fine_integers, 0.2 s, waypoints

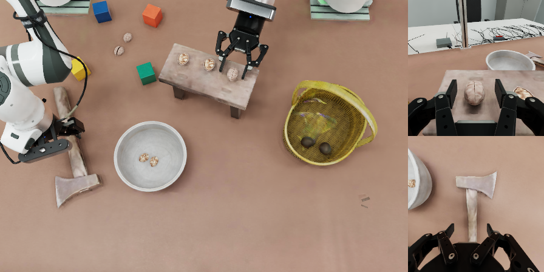R 591 -376 87, 0 0 -100, 35 -94 0, 88. L 427 107 221, 91 -31 -29, -32 -95 0, 60. Camera 873 49 1033, -31 -2 -95, -3 100 -1
59133,-37593,8709,-30901,-5613,-71,8773,42666,10686,22099,23469,-3838,17391,6006

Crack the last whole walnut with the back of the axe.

59133,-37593,8709,-30895,-5627,-61,8758,42380,10887,21670,23505,-3824,17302,5992
